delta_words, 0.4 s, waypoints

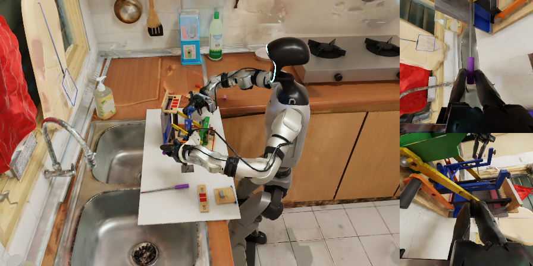R -59 828 1128, -59 8 -80, -19 -98 4, 8. L -116 801 872, -69 43 58, 50 87 -5, 13. Camera 919, 0 64 77, 100 0 0

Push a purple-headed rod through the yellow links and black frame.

R right 0 tipaway 0 close 8 L right 1 down 2 away 13 tipaway 0 close 13
